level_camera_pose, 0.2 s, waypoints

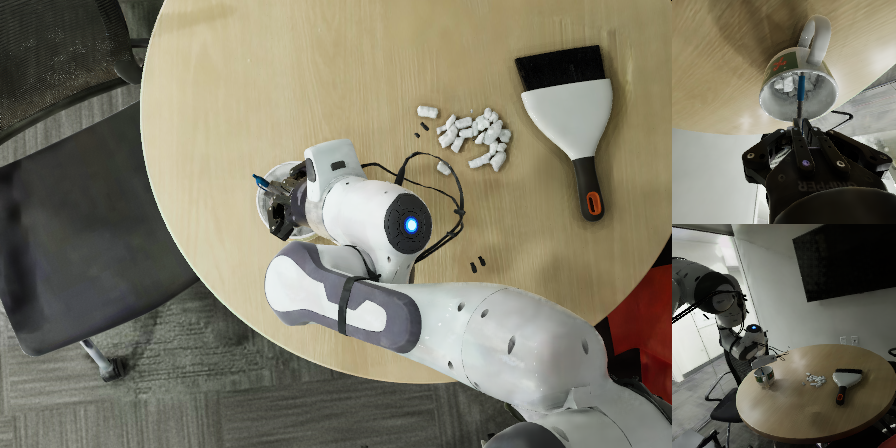R -104 1288 259, -51 81 28, -49 -2 -87, 14. Camera 1402, -1 99 16, 100 1 0
R474822315449581528451498413014

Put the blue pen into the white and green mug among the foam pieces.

R473824316448580529451500413000
